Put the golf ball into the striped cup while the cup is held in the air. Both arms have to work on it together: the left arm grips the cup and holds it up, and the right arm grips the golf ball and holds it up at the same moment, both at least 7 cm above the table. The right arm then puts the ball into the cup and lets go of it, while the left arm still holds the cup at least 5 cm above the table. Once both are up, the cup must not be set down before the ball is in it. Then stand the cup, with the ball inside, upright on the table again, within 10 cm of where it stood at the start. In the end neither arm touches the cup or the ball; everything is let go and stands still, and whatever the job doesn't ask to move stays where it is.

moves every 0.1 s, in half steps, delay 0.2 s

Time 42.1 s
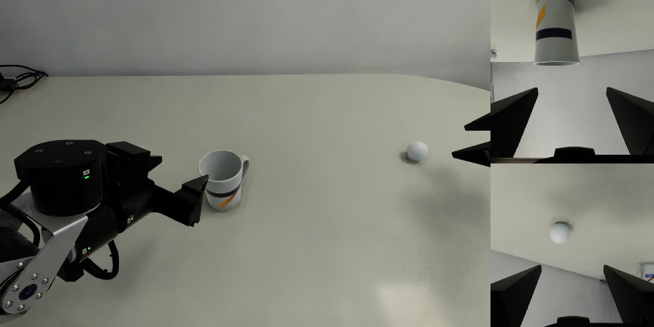C546 R603595350442567546442505419089 L477586330541539583411495546088

R520536542489480498500 L527516509493508500500
R509528528494488499500 L519510507497506501500
R502516513498494499500 L512506503
R499506506 L510502499
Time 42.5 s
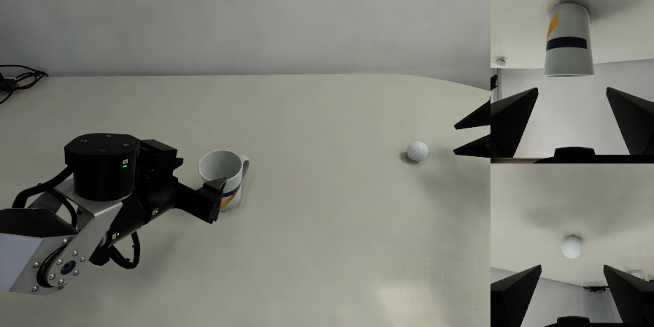C546 R608601357437571531454498411089 L482590332543542579413496549088

R496498502 L508496498
R496496502 L508494498
R497496501 L508494498
R497498501 L508496498
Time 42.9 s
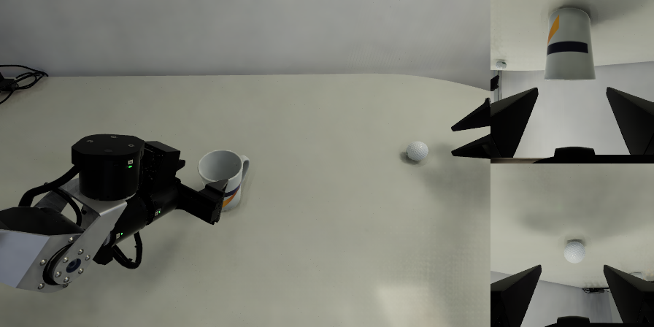C546 R608602358437571531454498411089 L482591332543543579413496550088

L505498499
hold
hold
hold
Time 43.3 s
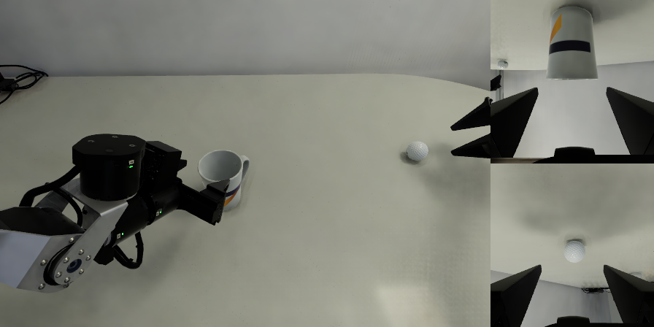C546 R608602358437571531455499411089 L483591332544543579414497551088

hold
R484518504500498500483 L506526510
R466534510501498498483 L509554519
R458540512498498499491 L508574518
R460536509 L507568520495498501500
R472530509 L508552521
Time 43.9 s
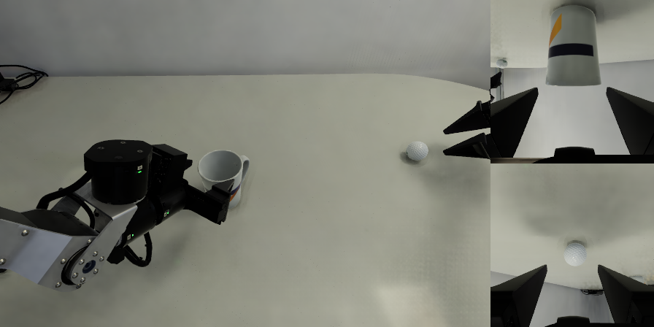C546 R603607360437571530456499410073 L485597335545541579414497551088

R483524506 L508536518
R485520505 L506528517
R487518506 L506520517
R487516506 L505518515
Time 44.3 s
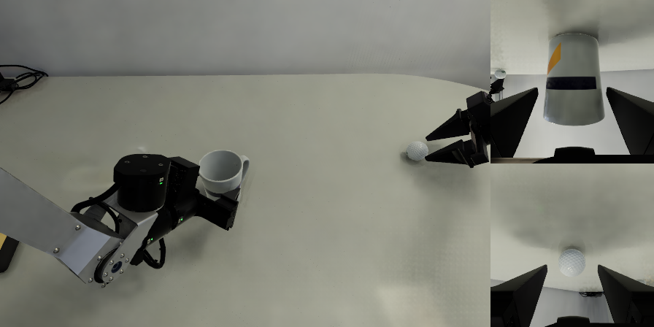C546 R599611361437571530456499410073 L487603338545542579414497551088

R490512506 L502514513
R493512505 L502512513
R494512503 L505510512
R491514504 L505512512
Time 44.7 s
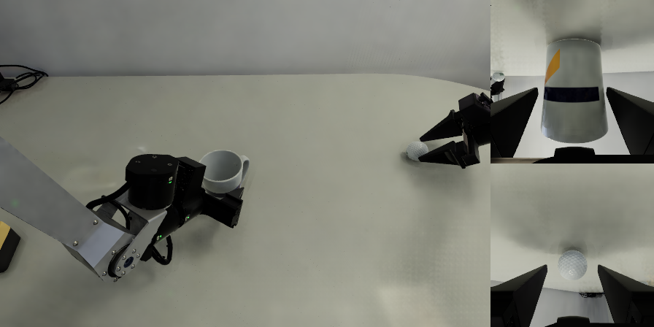C546 R597612362437571530457500410073 L489606341545542579414497551088

R491514504 L502512513
R494512503 L499508509
R499508502 L498504503
R502506501
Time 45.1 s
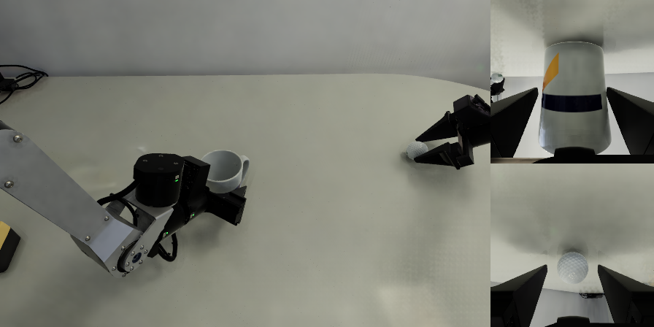C546 R596614363437571530457500410073 L490607342545542579414497551088

R502504501 L497502501
L496502502
L496502502
hold
hold
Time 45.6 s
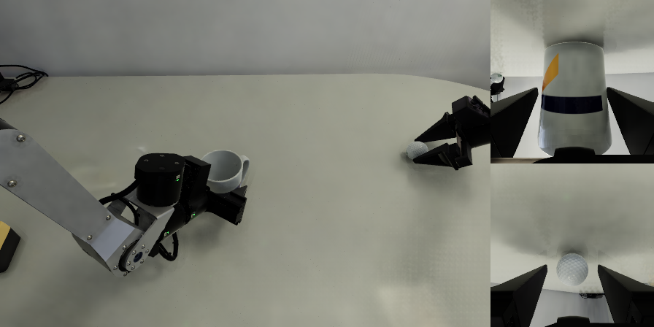C546 R596614363437571530456499410073 L490607343545542579414497551088

hold
hold
R501500498500500500460 L497502501500500500460
R500500500500500500460 L498500499500500500460
R500500500500500500460 L500502500499500502460
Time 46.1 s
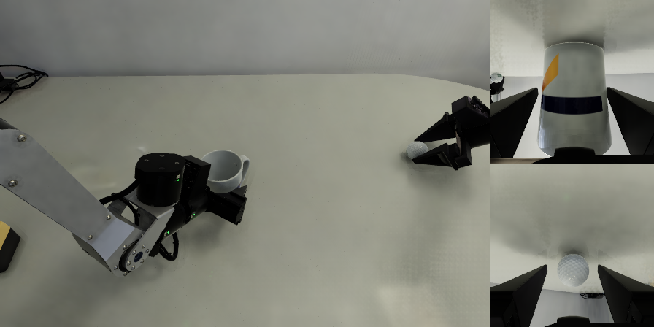C546 R596614363437571530456499410058 L489607343545542579414497551075

R500500500502500501460 L500500500500500500460
R500500500502500501460 L501500498500502500460
R500500500500500500460
hold
